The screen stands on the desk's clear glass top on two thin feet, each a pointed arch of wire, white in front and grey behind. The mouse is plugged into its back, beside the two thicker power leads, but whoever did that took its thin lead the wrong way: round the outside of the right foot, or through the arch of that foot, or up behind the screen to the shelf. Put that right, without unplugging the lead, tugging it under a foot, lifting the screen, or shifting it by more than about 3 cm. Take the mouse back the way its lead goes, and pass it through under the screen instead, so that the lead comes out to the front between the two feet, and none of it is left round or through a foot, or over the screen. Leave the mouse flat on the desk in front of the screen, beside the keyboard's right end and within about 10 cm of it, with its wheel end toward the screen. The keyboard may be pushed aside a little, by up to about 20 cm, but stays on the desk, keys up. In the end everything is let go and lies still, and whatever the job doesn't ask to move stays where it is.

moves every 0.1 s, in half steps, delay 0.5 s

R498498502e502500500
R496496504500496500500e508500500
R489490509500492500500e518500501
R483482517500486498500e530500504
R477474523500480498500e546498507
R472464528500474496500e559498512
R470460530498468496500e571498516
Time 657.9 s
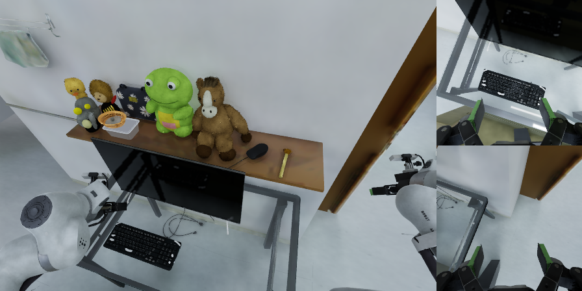C545 R649687368496587550600499509087e607635224 L395684354498586551600501502088e418645203

R468456534498464494500e581496525
R466454538497460492500e588496534
R463452542497458492500e591494544
R459450546497456492500e597494554
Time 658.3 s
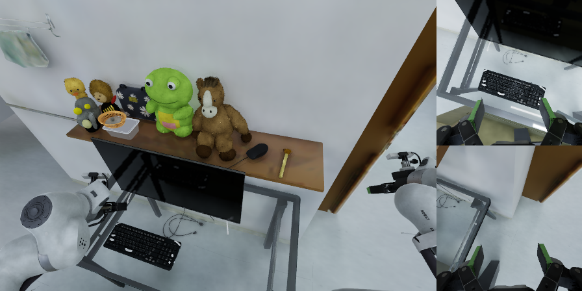C545 R646686370494586551599499514087e611636224 L395684354498586551600501502088e418645203

R457450549495454490500e598492564
R455452551495452488500e597494576
R452454555495450488500e595494588
R450458557495448488500e590494598
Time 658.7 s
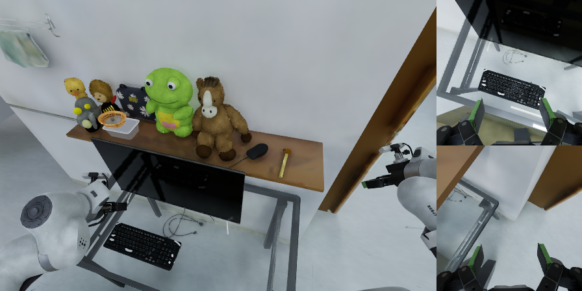C545 R639680375487586550595498530087e621636226 L395684354498586551600501502088e418645203

R448460559495446486500e585494610
R444464563495446486500e577496619
R440466564495446484500e568496628
R436470566493446484500e556496638
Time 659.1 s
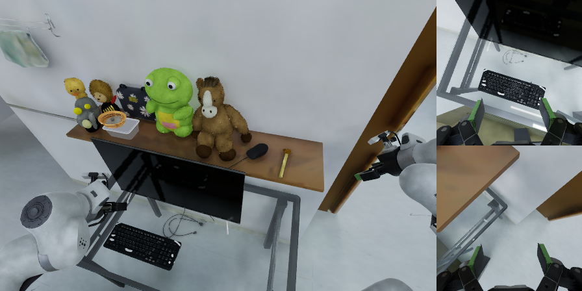C545 R631674381478587545586495551087e635636234 L395684354498586551600501502088e418645203

R432474566493446482500e541496643
R428478566493446480500e527498648
R424482565493448480500e513498651
R420486563493448478500e497498650
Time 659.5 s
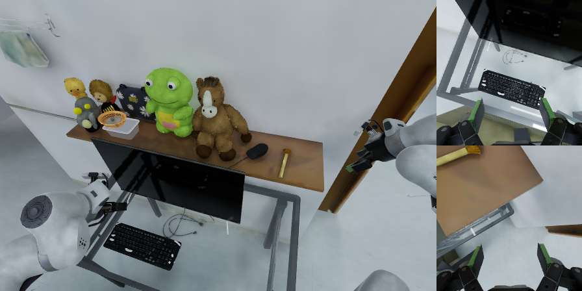C545 R621669390471588537569493572087e648636249 L395684354498586551600501502088e418645203

R416488561495448478500e483500649
R410490559496450476500e467500646
R406490554496450476500e453500641
R403490548496452476500e440500634
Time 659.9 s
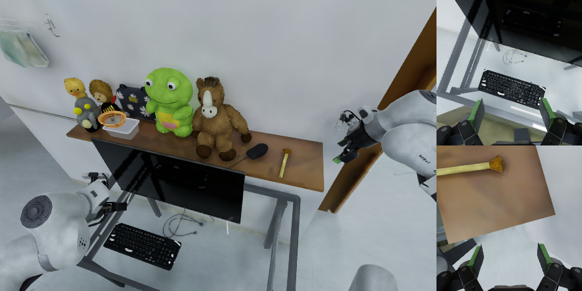C545 R608667399469591526547491588087e655636269 L395684354498586551600501502088e418645203

R401490544496454474500e428500626
R399488538498456474500e417500615
R398486530498456474500e409500605
R400484524500458474500e404500592
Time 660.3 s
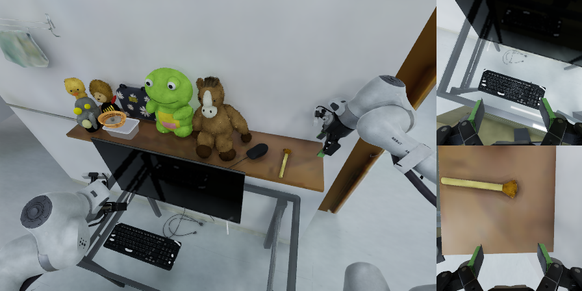C545 R593668407472595515522491597087e653636290 L395684354498586551600501502088e418645203

R403482516500460474500e399500582
R405480510501462476500e397502570
R408478504501466476500e396502558
R412478501501468476500e397502548
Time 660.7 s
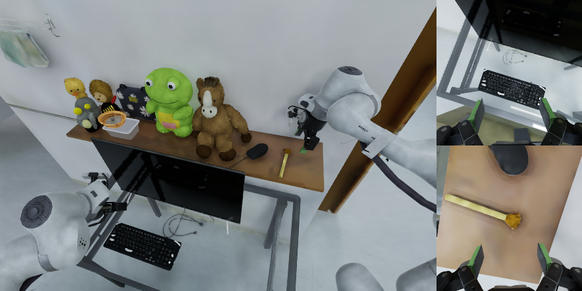C545 R575669413480598507498493600087e644637309 L395684354498586551600501502088e418645203

R416476495503470478500e399502540
R422474491503472480500e404502530
R431472488503474482500e410502522
R439472486503476482500e417502517
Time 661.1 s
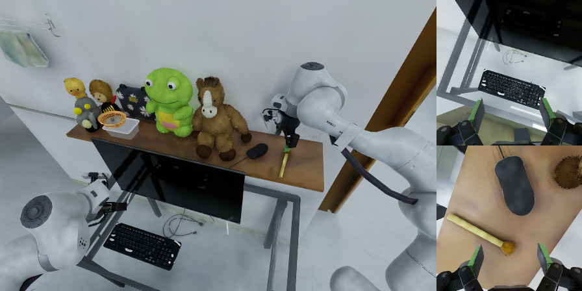C545 R557668414491600503477495597087e630637321 L395684354498586551600501502088e418645203

R447472487503478484500e423502511
R455474487503480486500e431502508
R463476488503484488500e442502504
R473478490503486490500e452502501
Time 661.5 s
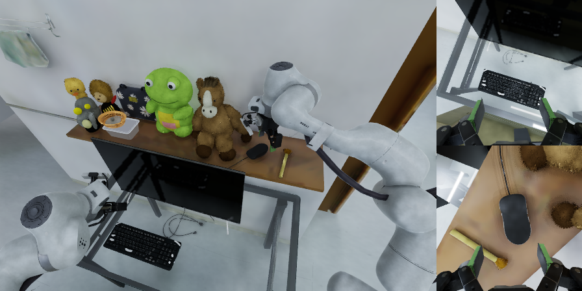C545 R542667412500600503463497593087e616637327 L395684354498586551600501502088e418645203

R482480495503490490500e462502502
R494482500502492492500e474502500
R502486502502494494500e482502501
R508488504502496496500
